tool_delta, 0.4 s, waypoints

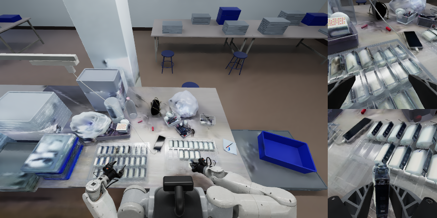R 236 1106 336, -50 69 53, 86 29 42, 22. L -333 1028 307, 33 56 76, 92 -2 -38, 80. Camera 1202, 0 76 64, 100 0 0

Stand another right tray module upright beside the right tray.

R424537423510540474484
